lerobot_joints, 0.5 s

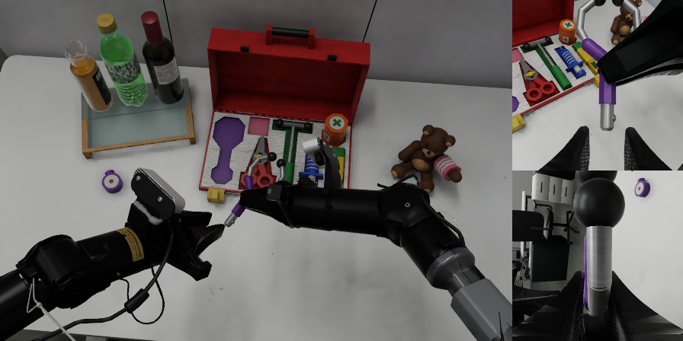R joints 26 88 -59 77 48 -24, 276 14 269, 17 91 -38, 13 -41 -90, 13. L joints -47 61 -46 -8 25 -5, 228 65 278, 50 -63 -60, -63 -74 25, 23. Camera 4 -22 954, 42 4 -91, 10 -99 0
{"right_j1.pos": 26.4, "right_j2.pos": 88.4, "right_j3.pos": -59.3, "right_j4.pos": 76.9, "right_j5.pos": 47.9, "right_j6.pos": -23.8, "right_grip.pos": 13, "left_j1.pos": -46.6, "left_j2.pos": 60.7, "left_j3.pos": -46.5, "left_j4.pos": -8.1, "left_j5.pos": 25.0, "left_j6.pos": -4.9, "left_grip.pos": 23}

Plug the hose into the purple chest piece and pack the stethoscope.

{"right_j1.pos": 26.4, "right_j2.pos": 88.4, "right_j3.pos": -59.3, "right_j4.pos": 76.9, "right_j5.pos": 47.9, "right_j6.pos": -23.8, "right_grip.pos": 0, "left_j1.pos": -31.6, "left_j2.pos": 65.6, "left_j3.pos": -50.5, "left_j4.pos": 0.3, "left_j5.pos": 36.3, "left_j6.pos": -18.9, "left_grip.pos": 41}
